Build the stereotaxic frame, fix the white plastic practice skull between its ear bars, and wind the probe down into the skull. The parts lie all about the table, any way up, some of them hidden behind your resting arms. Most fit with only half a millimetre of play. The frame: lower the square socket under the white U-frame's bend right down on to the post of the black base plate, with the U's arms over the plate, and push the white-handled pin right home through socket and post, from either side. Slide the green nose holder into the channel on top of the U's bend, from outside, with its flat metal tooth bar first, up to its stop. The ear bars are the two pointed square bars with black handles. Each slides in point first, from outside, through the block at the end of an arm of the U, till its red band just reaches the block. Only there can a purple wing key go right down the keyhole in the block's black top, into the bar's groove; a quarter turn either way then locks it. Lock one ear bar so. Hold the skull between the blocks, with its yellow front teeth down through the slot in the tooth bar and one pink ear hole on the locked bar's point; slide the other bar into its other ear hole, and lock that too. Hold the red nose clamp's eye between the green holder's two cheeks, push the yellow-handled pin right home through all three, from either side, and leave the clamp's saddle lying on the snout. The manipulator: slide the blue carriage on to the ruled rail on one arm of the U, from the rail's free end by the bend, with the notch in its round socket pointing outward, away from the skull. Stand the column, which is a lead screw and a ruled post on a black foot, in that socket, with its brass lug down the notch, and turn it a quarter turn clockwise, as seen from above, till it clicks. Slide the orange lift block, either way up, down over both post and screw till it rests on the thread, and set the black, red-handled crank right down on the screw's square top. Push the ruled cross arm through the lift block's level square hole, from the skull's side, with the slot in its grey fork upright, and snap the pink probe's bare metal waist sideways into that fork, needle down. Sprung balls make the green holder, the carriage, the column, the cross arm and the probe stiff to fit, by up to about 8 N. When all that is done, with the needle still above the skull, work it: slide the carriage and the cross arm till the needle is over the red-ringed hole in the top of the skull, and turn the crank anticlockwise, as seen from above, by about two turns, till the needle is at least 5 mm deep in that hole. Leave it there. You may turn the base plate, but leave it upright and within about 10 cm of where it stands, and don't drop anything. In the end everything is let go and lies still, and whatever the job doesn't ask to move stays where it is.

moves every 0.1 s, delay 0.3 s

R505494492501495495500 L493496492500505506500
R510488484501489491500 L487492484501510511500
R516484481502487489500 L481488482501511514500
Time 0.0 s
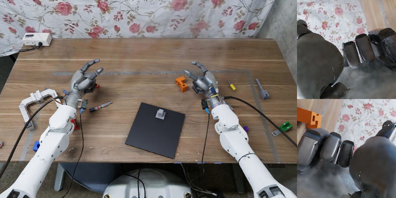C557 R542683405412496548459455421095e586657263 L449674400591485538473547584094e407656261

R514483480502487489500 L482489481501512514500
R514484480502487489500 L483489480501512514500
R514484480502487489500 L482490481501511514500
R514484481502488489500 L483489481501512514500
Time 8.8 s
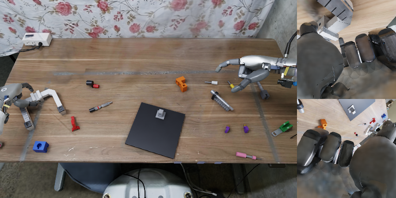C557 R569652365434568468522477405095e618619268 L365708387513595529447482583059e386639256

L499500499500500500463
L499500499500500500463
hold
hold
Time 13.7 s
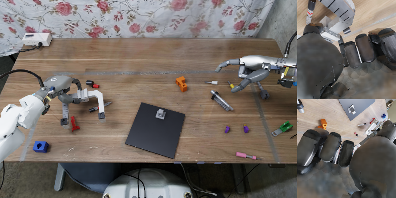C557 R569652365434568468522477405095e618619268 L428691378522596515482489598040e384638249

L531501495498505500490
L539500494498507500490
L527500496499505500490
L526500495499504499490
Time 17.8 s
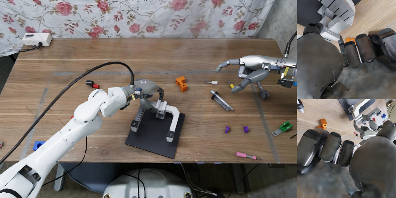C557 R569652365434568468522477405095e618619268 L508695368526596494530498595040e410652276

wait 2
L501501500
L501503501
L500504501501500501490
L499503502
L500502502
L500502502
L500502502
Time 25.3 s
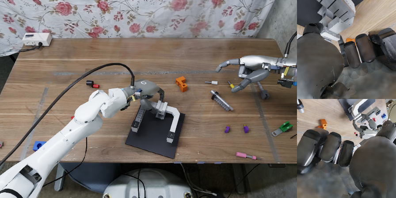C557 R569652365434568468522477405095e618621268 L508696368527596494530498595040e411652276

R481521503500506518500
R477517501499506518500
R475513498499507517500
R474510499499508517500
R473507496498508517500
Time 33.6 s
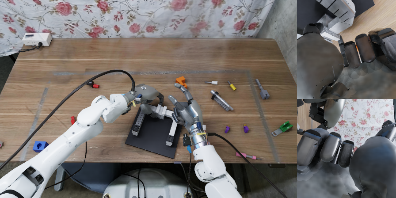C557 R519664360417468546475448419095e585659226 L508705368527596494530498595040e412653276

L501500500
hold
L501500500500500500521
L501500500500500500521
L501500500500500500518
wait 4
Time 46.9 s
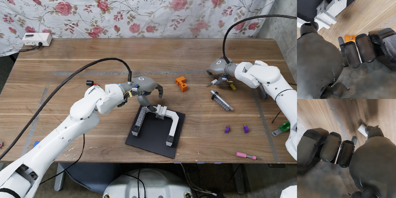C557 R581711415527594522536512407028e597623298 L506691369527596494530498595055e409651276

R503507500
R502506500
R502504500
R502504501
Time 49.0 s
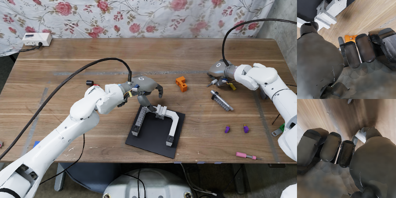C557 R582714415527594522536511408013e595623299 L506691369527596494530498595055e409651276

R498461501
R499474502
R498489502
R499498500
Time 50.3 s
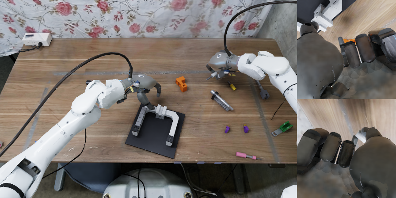C557 R574698412523594523544511411013e602619296 L503691373518598488528506596055e411648282

R463501487499488503490 L492496519495497509500
R464503487499488502490 L492496518495497509500
R464503487498489502490 L492497519495497510500
R465505487498489502490 L492497518495497510500
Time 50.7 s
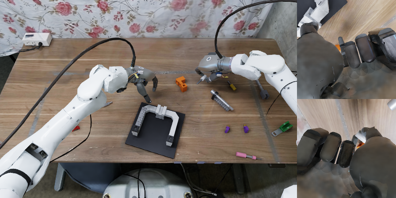C557 R560698406516596524557511419013e601619297 L499690380506598481522517596056e416644291

R466506488499489502490 L492497518495497509500
R467508487498489502490 L491498518495497509500
R466509487498489502490 L491498519495497510500
R467510488498489502490 L492497518495497510500
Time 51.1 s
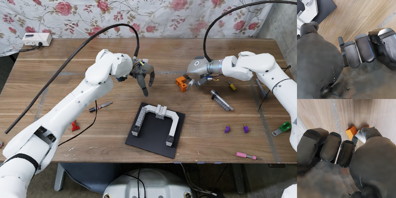C557 R546699401509597524569511428013e597619300 L495689386494596474515527595056e423637301

R468511487498490502490 L492497518495497510500
R469513488498490501490 L491498518495497510500
R473514489499491501490 L491498516495497509500
R477511491499493501490 L492498513496497507500e522471515
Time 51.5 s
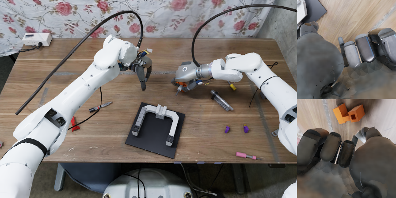C557 R532703395502597523579512440013e591620304 L492688393482592466507536593056e431628309

R484510493499494501490 L493499511497498506500e519474512
R489506496499496501490 L493499509498499505500
R492505495 L497500503
R494505493500498500490
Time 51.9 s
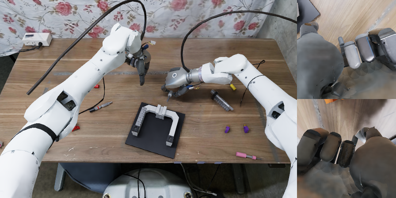C557 R523707391498598521585513449013e586621307 L489688399474588460500542591056e439619314

R492504492
R495504494
R496503494
R497501493
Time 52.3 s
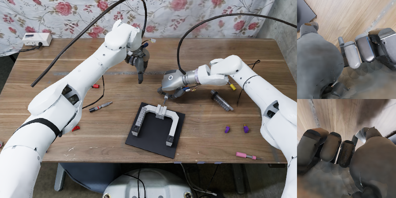C557 R520709389497598521586513451013e584622307 L488688399473587459499543590056e442616316

R498501493
R497501493
R497500496
R498500499
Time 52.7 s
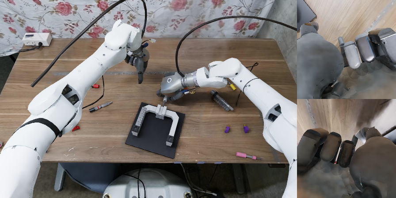C557 R519709386497598521586513451013e586623306 L488688399473587459499543590056e442616316

hold
hold
hold
R500501499
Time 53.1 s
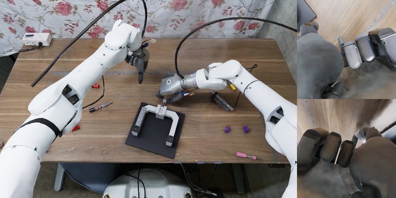C557 R518709385497598521586513451013e587624304 L488688399473587459499543590056e442616316

R499501498
R500501497500500499490
R500501497
R499501498
R499501498
R499500498
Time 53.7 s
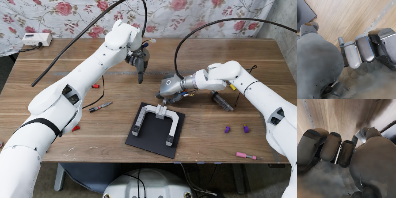C557 R518710384498598521587512451013e588624304 L488688399473587459499543590056e442616316

R500500498
R500500498
R499500497
R499500497
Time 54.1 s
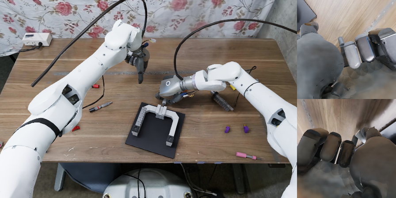C557 R518710384498598521587512451013e588624303 L488688399473587459499543590056e442616316

R498500497
R498499498
hold
hold
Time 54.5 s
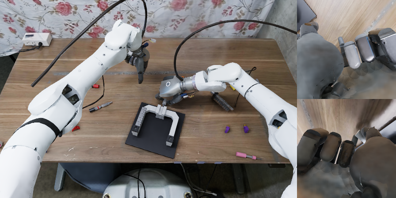C557 R518710383498598521587512451013e589625303 L488688399473587459499543590056e442616316

hold
R498499497
R497500494
R496500492
R496500492499500500490
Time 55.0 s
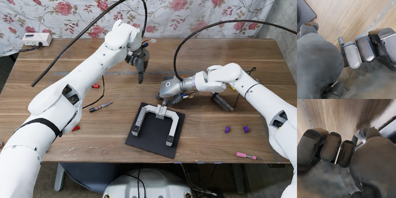C557 R518710382498598521586512451013e590625302 L488688399473587459499543590056e442616316

R496500492
R497500492
R497500495
R497500495
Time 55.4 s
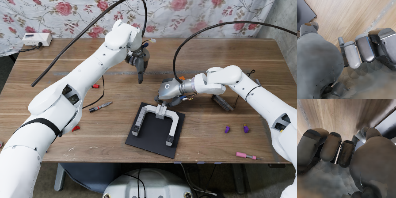C557 R517710379498598520586512451013e591626300 L488688399473587459499543590056e442616316

R497500493
R497500493
R497500495
R497500495
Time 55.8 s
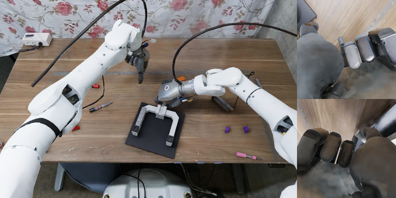C557 R516710377498598520586512451013e593626299 L488688399473587459499543590056e442616316

R497500495
R497500494
R496500494
R496501493
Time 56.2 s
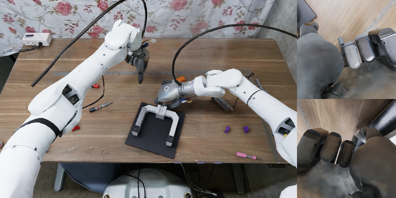C557 R516710377499598521586512450013e594627298 L488688399473587459499543590056e442616316

R495501493
R495501492
R495501493
R495501493
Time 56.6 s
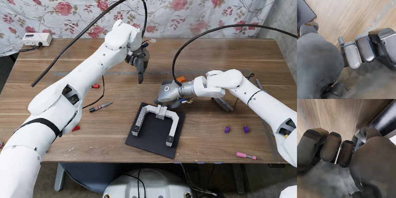C557 R516710377499598521586512450013e594627298 L488688399473587459499543590056e442616316

R495501493
R495501493
R495501493
R495501493
R495501493
R495501493
R495501493
R495501493
R495501493
R495501493
R495501493
R495501492
R495501492
R496501492497498501490
R496501492497498501490
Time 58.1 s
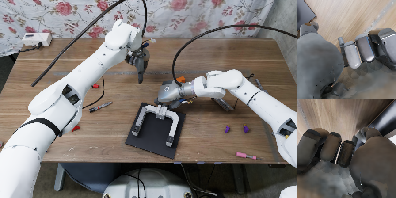C557 R516710377499598521586512450013e594627297 L488688399473587459499543590056e442616316

R495501492
R496501494
R496501495
R496501495
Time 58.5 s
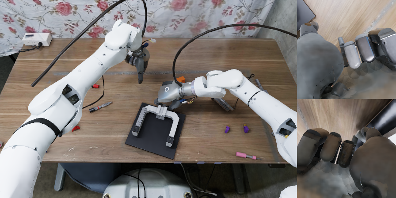C557 R516710376498598519586511450013e594627298 L488688399473587459499543590056e442616316

R496501495
R497501495
R497500495
R497500495
R497501495
R497501496
R497501496
R497501496
R497500496
R498501498498499500490
R499501500497499500490
R500501499
hold
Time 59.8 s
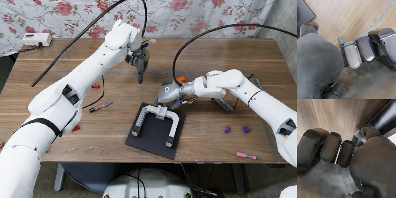C557 R516710376498598519586511450013e594627298 L488688399473587459499543590056e442616316

R500500499
R499499499
R499500498
R498500498
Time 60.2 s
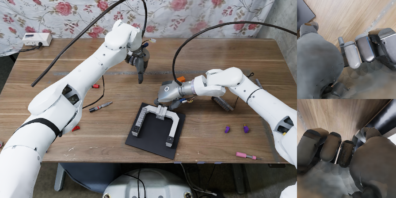C557 R516710375498599517586510451013e593626299 L488688399473587459499543590056e442616316

R498500498
R498501498
R498501497
R499501497
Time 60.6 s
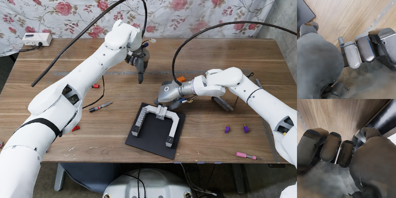C557 R516710375499599517586510451013e593626299 L488688399473587459499543590056e442616316

R499501497
R499500496
R499500496
R498500497
R497500497
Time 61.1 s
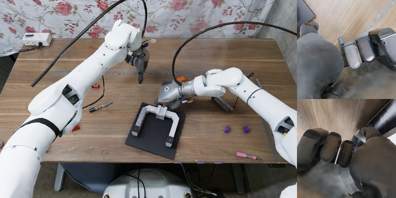C557 R516710375498598517586510451013e593626299 L488688399473587459499543590056e442616316

R497500497
R497500497
R497501497
R497501496
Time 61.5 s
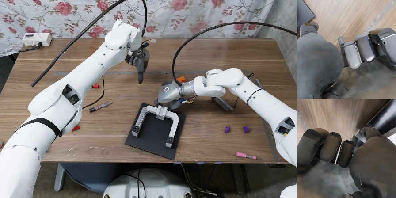C557 R516710375499599517586510450013e593626298 L488688399473587459499543590056e442616316

R497501496
R497501495
R497500495
R497500495
R497500496
R497500496
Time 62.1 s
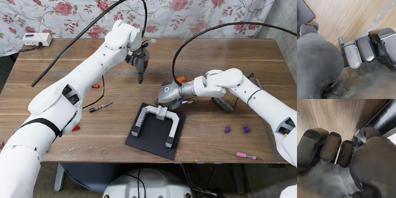C557 R516710375499598517586510450013e593626298 L488688399473587459499543590056e442616316

R497500496
R497500496
R497500497
R497500497
R497500497
R497500497
R497500497
R497500497
R497500497
R497500497
R497500498498498501490
R498499499498498501490
R500500499497500501490
R501502499496503501490
R499501499498500500490
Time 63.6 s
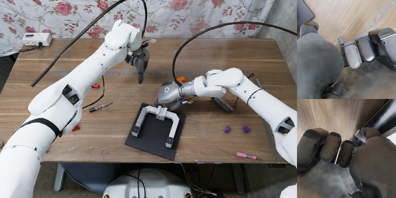C557 R516710374498599515587510451013e593626299 L488688399473587459499543590056e442616316

R497500500501495500490
R498499499502499500490
R501499498501504499490
R499501497499501500490
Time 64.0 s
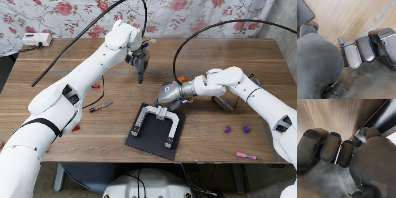C557 R516710374497599514587509452013e592626299 L488688399473587459499543590056e442616316

R497502498497497502490
R497500498500498500490
R498498497503500498490
R498499496502500500490
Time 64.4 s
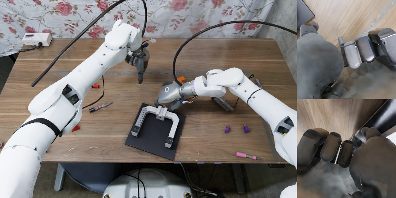C557 R516711374497599513586509451013e593626299 L488688399473587459499543590056e442616316

R497501496498500501490
R498501497
R498500497
R497500497
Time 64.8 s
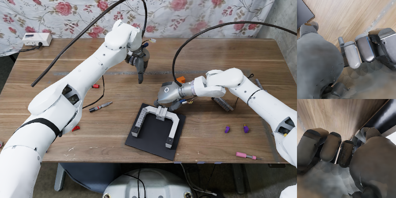C557 R516710374498599514586509450013e593626299 L488688399473587459499543590056e442616316

R497500497
R497500497
R497500497
R497500497
R497500497
R497500497
R497500497
R497500497
R497500497
R497500497
R499500499
R500500500500500500490
R500500500500500500518
R500500500500500500518
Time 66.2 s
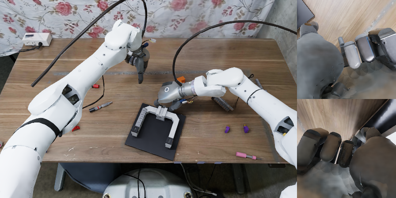C557 R516710374498599514586509450013e593626299 L488688399473587459499543590056e442616316

R500500500500500500513
R502502501
R502502501
R502501501
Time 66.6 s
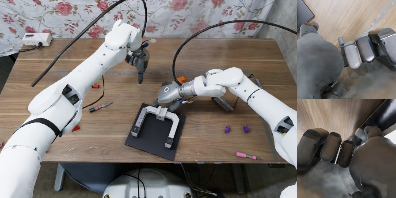C557 R515710373497599513586509450026e593626299 L488688399473587459499543590056e442616316

R502501501
R505496504
R507490508
R513474518
R518461528
R512470523
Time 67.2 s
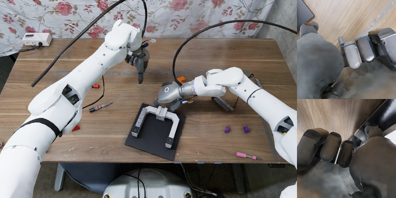C557 R517710373498599513587508450026e593625300 L488688399473587459499543590056e442616316

R505487512
R501499502
R500499502
R500498502
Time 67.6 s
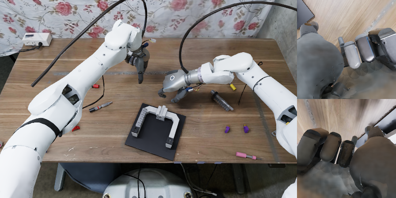C557 R521700380498599513586509450026e592621303 L488688399473587459499543590056e442616316

R500498502
R500499502
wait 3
R514500496501502499516 L494497488500499498500
R528501491502504498516 L487493476500498495500
R537503487502505497507 L483493470500499494500
